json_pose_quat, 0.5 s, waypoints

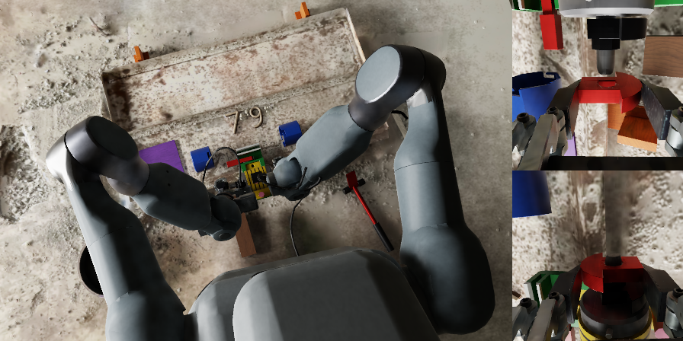R 315 -70 125, 21 1 -98, -98 -7 -21, 49. L 298 104 120, 35 -4 -94, -94 -7 -34, 49. Camera 140 43 1331, 16 -3 -99, -21 -98 0
{"right": {"position": [0.315, -0.070, 0.125], "rotation": [0.075, -0.728, 0.678, -0.075], "gripper": 0.049}, "left": {"position": [0.298, 0.104, 0.120], "rotation": [0.107, -0.719, 0.673, -0.141], "gripper": 0.049}}

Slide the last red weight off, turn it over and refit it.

{"right": {"rotation": [0.074, -0.728, 0.678, -0.075], "gripper": 0.006}, "left": {"position": [0.296, 0.137, 0.121], "rotation": [-0.004, -0.652, 0.742, -0.155], "gripper": 0.007}}
